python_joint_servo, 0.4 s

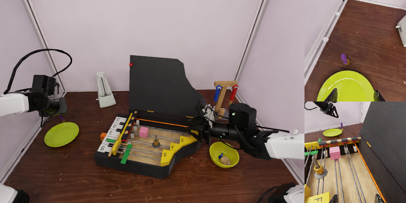R joints 30 69 25 27 -30 -8, 265 -151 170, 46 85 -26, 88 -48 -1, 45. L joints -4 85 58 -20 -14 -14, 408 417 141, 67 21 -72, 28 -96 -2, 47. Camera -163 -8 630, 78 -1 -62, -2 -100 -1
right.servo_j([0.526, 1.213, 0.441, 0.474, -0.530, -0.144])
right.gripper.move(0.045)
left.servo_j([-0.068, 1.492, 1.013, -0.345, -0.250, -0.238])
left.gripper.move(0.047)

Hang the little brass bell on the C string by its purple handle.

left.servo_j([0.003, 1.601, 1.011, -0.221, -0.271, -0.264])
